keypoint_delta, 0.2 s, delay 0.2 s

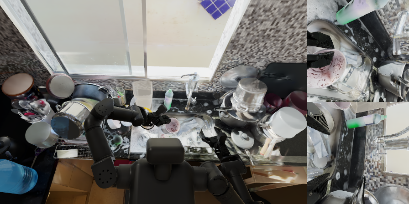R 410 1169 514, -18 35 92, 98 1 19, 95. L 142 1187 580, 64 68 35, 52 -5 -85, 6. Camera 1413, 2 85 53, 100 -2 0

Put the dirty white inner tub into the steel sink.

R500500500504501501496500499 L538551489505494496512496487
